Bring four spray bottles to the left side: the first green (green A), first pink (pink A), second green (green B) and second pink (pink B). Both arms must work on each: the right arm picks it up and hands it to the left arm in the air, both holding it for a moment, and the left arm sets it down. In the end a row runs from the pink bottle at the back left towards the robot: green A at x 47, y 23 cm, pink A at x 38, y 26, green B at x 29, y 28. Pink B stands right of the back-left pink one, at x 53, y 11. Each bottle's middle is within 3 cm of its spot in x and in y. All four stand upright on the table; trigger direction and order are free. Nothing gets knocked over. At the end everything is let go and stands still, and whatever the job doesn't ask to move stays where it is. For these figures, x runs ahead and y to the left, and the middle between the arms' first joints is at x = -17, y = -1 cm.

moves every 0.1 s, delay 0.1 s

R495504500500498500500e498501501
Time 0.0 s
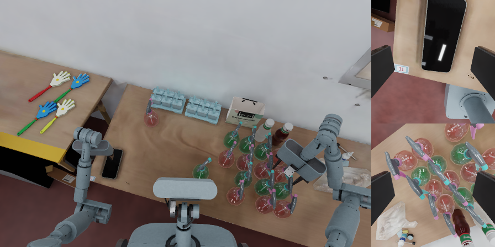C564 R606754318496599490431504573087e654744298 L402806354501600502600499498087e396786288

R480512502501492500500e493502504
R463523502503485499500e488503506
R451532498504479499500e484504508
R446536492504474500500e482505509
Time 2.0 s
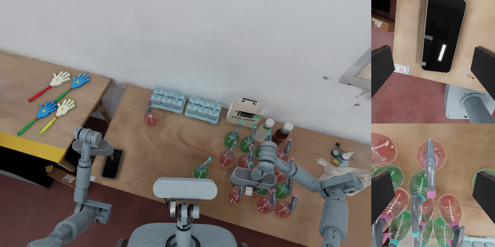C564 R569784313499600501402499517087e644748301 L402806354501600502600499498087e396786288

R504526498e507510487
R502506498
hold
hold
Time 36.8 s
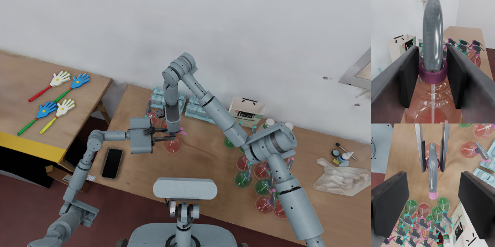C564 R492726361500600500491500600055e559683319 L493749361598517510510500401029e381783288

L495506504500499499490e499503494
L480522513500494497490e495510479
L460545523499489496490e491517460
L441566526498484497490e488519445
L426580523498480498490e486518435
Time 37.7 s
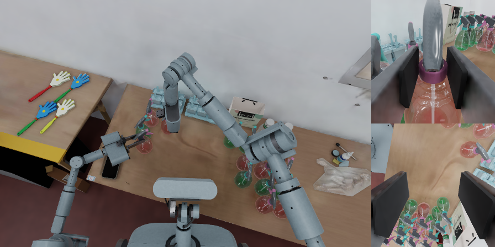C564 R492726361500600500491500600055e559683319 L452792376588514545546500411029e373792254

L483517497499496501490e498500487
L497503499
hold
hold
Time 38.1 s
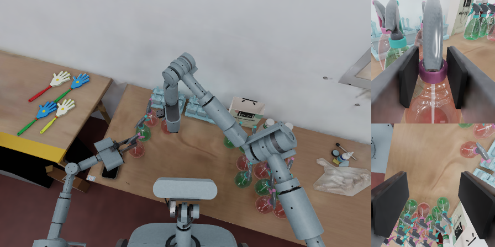C564 R492726361500600500490500600055e559683319 L441803375583517553553500415029e371792247

hold
L500501500
L500502500
L500502500
L500502500
L500503500
L500503500
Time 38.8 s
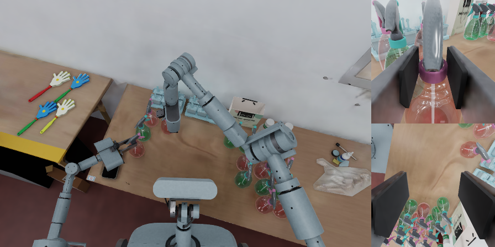C564 R492726361500600500490500600055e559683319 L441803375583517553553500415029e371792247

L500503500
L500500500
L500500500
hold
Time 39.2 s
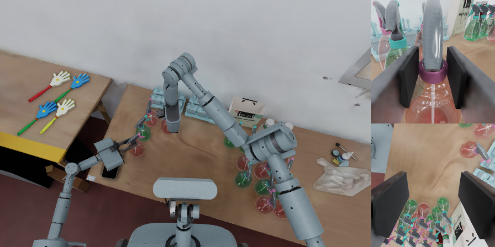C564 R492726361500600500490500600055e559684319 L441803375583517553554500416029e371792247

hold
R502501502500499500500e503501501
R509505509500496501500e509504505
R517510519500494502500e518508510
R527515527501492502500e526512513
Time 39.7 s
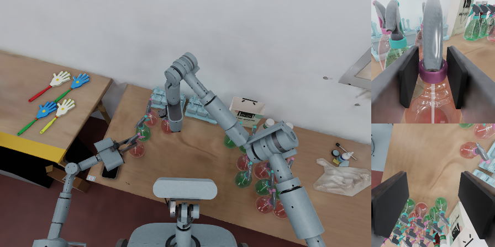C564 R494728364499600500486500599055e562685320 L441803375583517553554500416029e371792247

R536520532501489501500e534516515
R544526535501486501500e540519515
R551532536502485501500e547522515
R557537535502484501500e552525513
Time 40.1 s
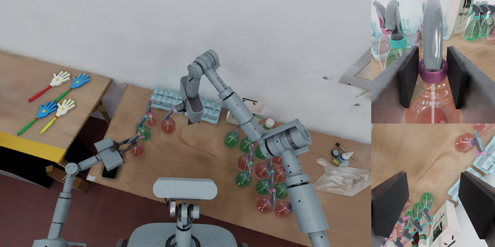C564 R510737377497600502468497595055e576692325 L441803375583517553554500416029e371792247

R562541531501483500500e553526510
R565545526500483499500e554527506
R566546520500482498500e553526502
R566547514500483498500e553526498
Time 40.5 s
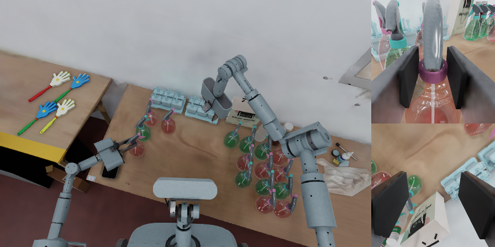C564 R536754388496600503443496582055e598702328 L441803375583517553554500416029e371792247

R562545508499484498500e550524495
R558542503499485498500e545521492
R550537499499487498500e539518491
R542531497498489498500e531514491
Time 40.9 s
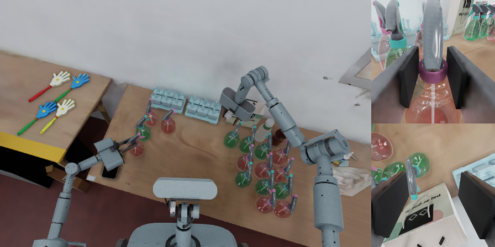C564 R561772390498600501424498565055e618711325 L441803375583517553554500416029e371792247

R530523496499492499500e522510493
R518513497499496499500e514506495
R507505499e505502498
hold
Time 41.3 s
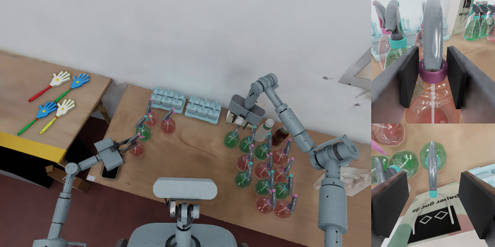C564 R572780388500600500418500557055e626715322 L441803375583517553554500416029e371792247

hold
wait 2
R501514500e502508498
R502541500500499500500e503521495
R502548498e503523494
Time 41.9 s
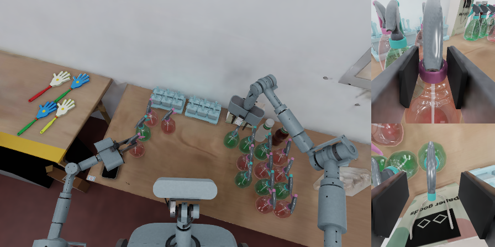C564 R571785389500600500418500557055e626717322 L441803375583517553554500416029e371792247

R502526497e502512497
R501506499
hold
hold
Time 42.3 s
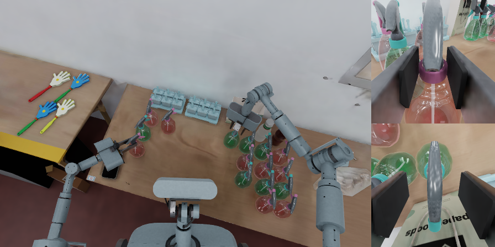C564 R572795387500600499417501556055e626722321 L441803375583517553554500416029e371792247

hold
R500500500500500500460 L500500500500500500539
R500500500500500500460 L500500500500500500539
R500500500500500500461 L500500500500500500530
R500500500500500500480 L500500500500500500509
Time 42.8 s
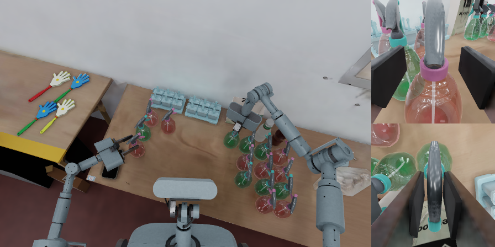C564 R572795387500600499417501556017e626722321 L441803375583517553554500416063e371792246

R500500500500500500486
R500500500500500500487
R500500500500500500487
R498490499500502500490 L496490497
R497481499500504500490 L493480495
R483473495501508500490 L490473493
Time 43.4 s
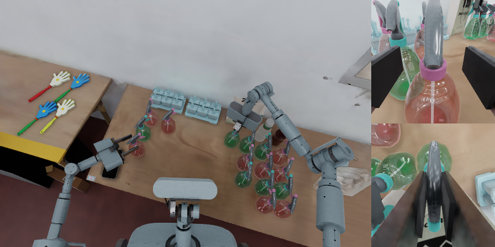C564 R572792387500600499419501558014e626721321 L440801374583517553554499416068e370792246

R470469489501511500490 L488470492
R461469486500511501490 L490471492500502500500
R459471486500511501490 L493472492500505500500
R458471486501511500490 L501472493501507500500
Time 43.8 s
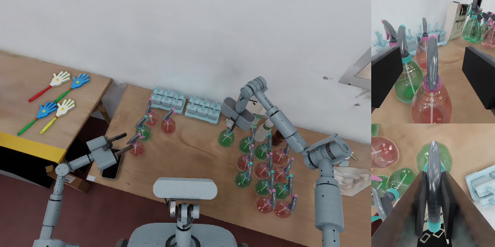C564 R560780383500600499430501571014e620717324 L436789371584517551552499414068e364789245

R458471485501512500490 L508471494501507501500
R458472485500512500490 L521471493500507501500
R459472485500511500490 L533471492500508500500
R458472485500511500490 L539472492501509500500
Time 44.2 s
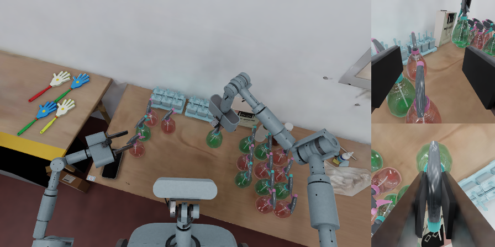C564 R542768377500600499444501583014e608712327 L442777368589517542542499409068e359786252

R458472485500512500490 L541471493501508500500
R458472484500512500490 L543471493501508500500
R458471484501511500490 L543471492501508500500
R458471484501511500490 L543470493500508500500
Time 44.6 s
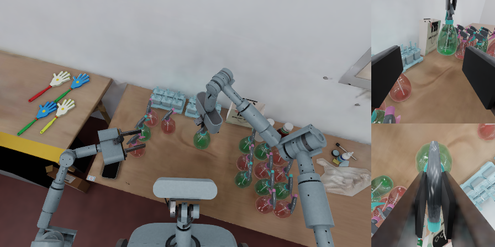C564 R525757372500600499460501592014e594706328 L459765364594517530531500405068e361785263

R458472484500512501490 L543470494500509500500
R458472484500512501490 L543470497501509500500
R459472484500512500490 L543471499501508500500
R461474485500512500490 L540473501501508500500
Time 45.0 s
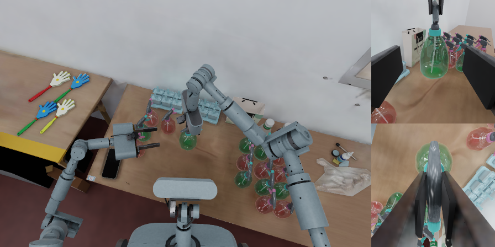C564 R507745366499600500478500597014e578698326 L477753361597517518519500402068e366782278

R464476487500511500490 L536474503501508500500
R472481489500506500490 L529479504500504500500
R478484491 L523483504e524499517
R488492495 L512492501e518503507
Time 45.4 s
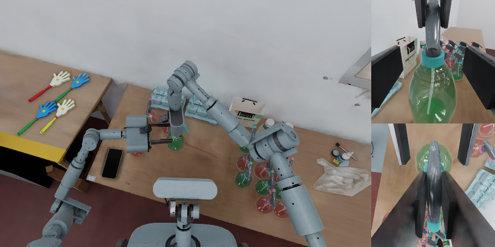C564 R494736362499600499490500599014e564690322 L491744361598517511511500401068e374779292

R496497498 L504496500
hold
hold
L500500500500500500460
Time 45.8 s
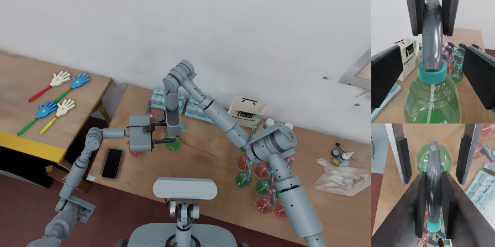C564 R492734361500600500490500599014e562688321 L494743361598517510510500401068e378779293

L500500500500500500460
L500500500500500500460
L500500500500500500467
L500500500500500500471
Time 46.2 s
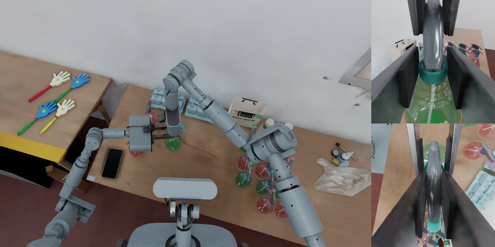C564 R491734361500600500490500599014e562688321 L494743361598517510510500401029e378779293

L500500500500500500471
L500500500500501500471
hold
hold
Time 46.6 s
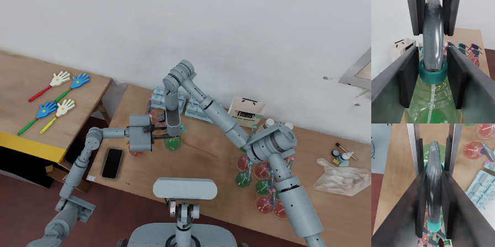C564 R491734361499600500490500600014e561688321 L493743361598517510510500400029e378779293

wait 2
R500499500500500500540
R500498500500500500540
R500489500500500500530
R500480500500500500509
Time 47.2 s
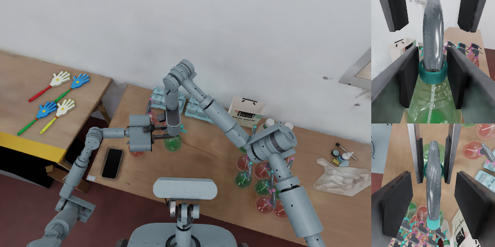C564 R492734361499600500490500599046e561688321 L493743361598517509510500400029e378779293

R499469500
R500462500
R499476500
R499493500
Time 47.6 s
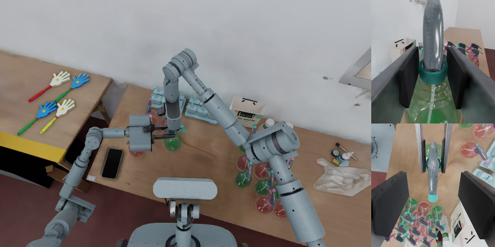C564 R492721361499600500490500599055e558678317 L493743361598517509510500400029e378779293

hold
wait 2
L498503500e498502496
L492512498500500499490e491504489
L484525496499500498490e481506478
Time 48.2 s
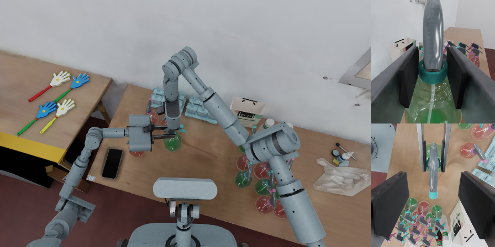C564 R491720361499600500490500599055e557677317 L493744361598517510510500400029e377779292

L476537494499499498490e473506469
L468544492499498497490e467505461
L461550489498497497490e462502455
L455554489498495497490e459497452
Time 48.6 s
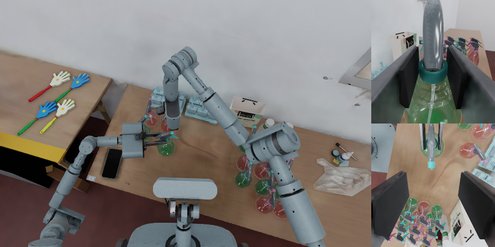C564 R491720361499600500490500599055e557677317 L482759359599513511511500401029e365781279

L452555488498493498490e458492450
L448555487498492500490e459486451
L447552486498491501490e461481454
L447549487498490502490e463477459
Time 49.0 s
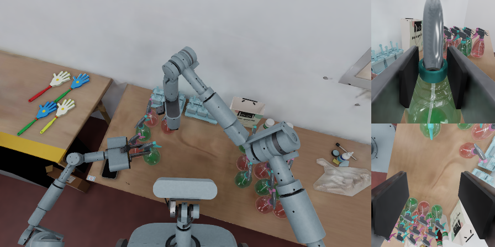C564 R491720361499600500490500599055e557677317 L464778356598510519520498402029e349778262

L450545488499491504490e468475465
L455539489499492505490e473476472
L462531490499493504490e478478478
L471523492500495503490e484483485
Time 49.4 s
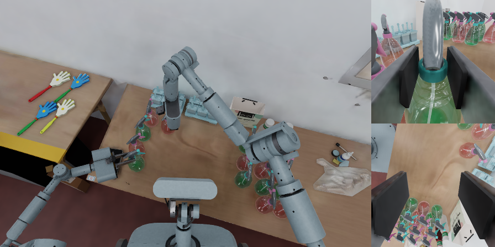C564 R491720361499600500490500599055e557677317 L441797352593515534534500406029e334768247

L483514495500497502490e491490492
L494505498e497496497
hold
hold
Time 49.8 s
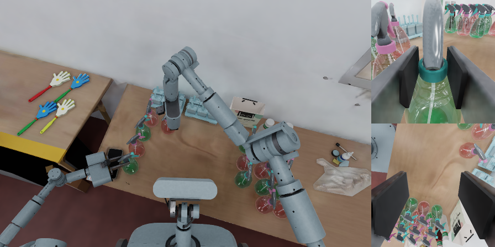C564 R491720361499600500490500599055e557677317 L435802351591517537538500407029e331764244

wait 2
L500501500
L500502500
L500503500
L500503500
L500502500
L500502500
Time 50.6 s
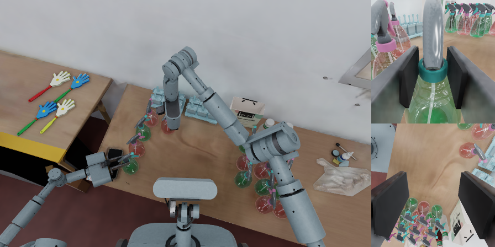C564 R491720361499600500490500599055e557677317 L434803351591517538538500408029e331764244

L500503500
L500503500
L500503500
L500502500
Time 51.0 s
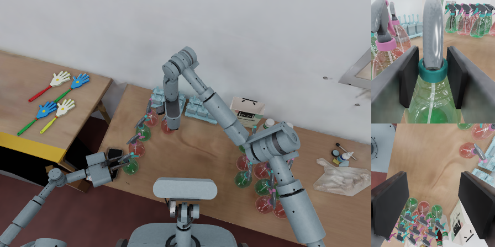C564 R491720361499600500490500599055e557677317 L434803351591517538538500408029e331765244

L500500500
hold
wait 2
L499500500500500500539
L499499500500500500539
